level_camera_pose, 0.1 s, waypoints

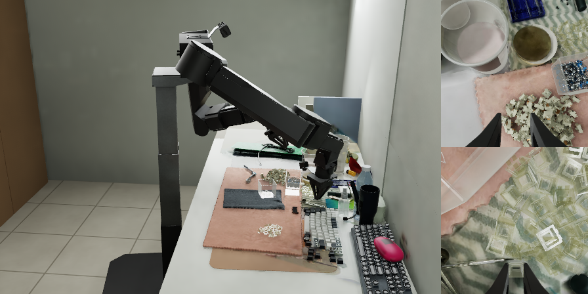R 362 792 1639, -10 99 11, 76 0 65, 12. L 263 670 1864, 54 82 -20, -34 0 -94, 24. Base. Camera 810, 0 34 94, 100 0 0
R591698660490599511576500565012 L566667716554582480466500406024 B500500500

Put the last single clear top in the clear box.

R590697659490599510576501565006 L565668716553583481466500406025
